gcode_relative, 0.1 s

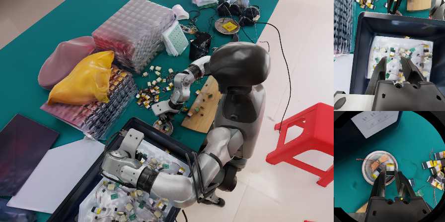R 258 20 30, 32 39 -86, 76 -65 0, 18. L 258 231 149, -3 -50 -86, -100 5 0, 30. Camera 62 418 867, 20 -47 -86, -92 -40 0

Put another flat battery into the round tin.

T1 G91 G1 X-0.1 Y0.5 Z-0.1 A0.0 B0.0 C0.0 S4.9
T2 G91 G1 X0.0 Y0.0 Z0.0 A0.0 B0.0 C0.0 S30.3
